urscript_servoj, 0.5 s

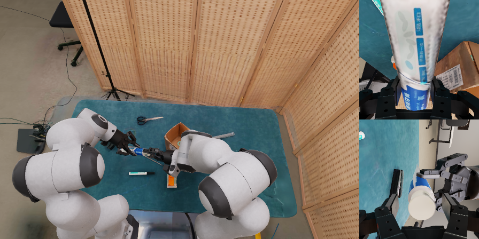R joints 16 -3 16 -161 131 124 58, 337 97 185, 28 91 -31, -1 33 94, 56. L joints 25 -3 -15 -147 -45 111 -78, 358 167 174, -22 -70 -68, 95 -30 0, 35. Camera -127 -47 1245, 54 -1 -84, 2 -100 2
servoj([0.2735, -0.0604, 0.2747, -2.8049, 2.2789, 2.1585, 1.0058]) # right
rq_move(88) # right
servoj([0.4316, -0.0455, -0.2615, -2.5659, -0.7824, 1.9302, -1.3656]) # left
rq_move(149) # left

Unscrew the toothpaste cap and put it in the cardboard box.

servoj([0.2731, -0.0639, 0.2719, -2.8009, 2.2724, 2.1615, 1.0146]) # right
rq_move(254) # right
servoj([0.4312, -0.0563, -0.2621, -2.5724, -0.7804, 1.9314, -1.3645]) # left
rq_move(255) # left
